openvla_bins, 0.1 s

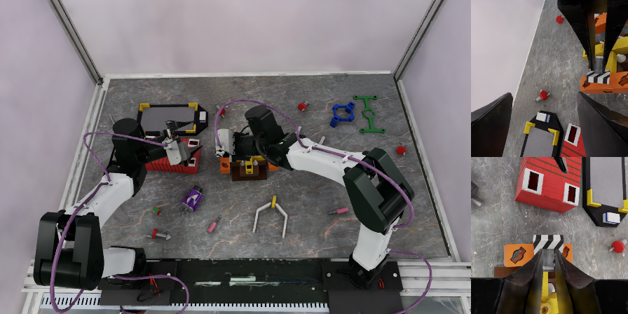R -34 -19 967, -83 8 56, -3 -100 9, 11. L -112 -63 907, 90 -32 30, 26 94 23, 65. Camera 956, -3 -50 -86

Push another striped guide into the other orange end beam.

131 123 124 152 118 123 0 132 132 130 147 126 134 199
